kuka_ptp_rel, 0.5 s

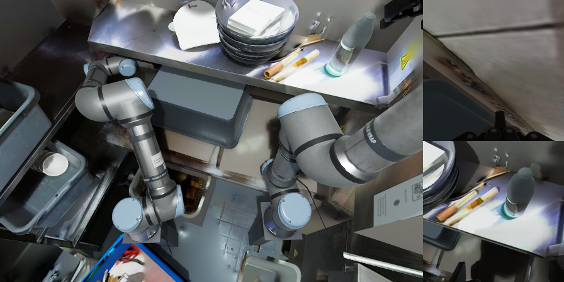R joints 10 -95 18 -18 -63 -78, 282 -431 739, 46 1 -89, -2 -100 -2, 88. L joints -72 -136 -68 -64 37 -4, 841 212 145, 28 -76 -59, 21 -56 80, 0. Camera -172 -11 1067, 48 0 -88, -2 -100 -1

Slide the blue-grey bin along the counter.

L: PTP_REL {A1 4.36, A2 9.68, A3 -15.30, A4 0.08, A5 0.04, A6 7.00}
L: GRIP(0.3)
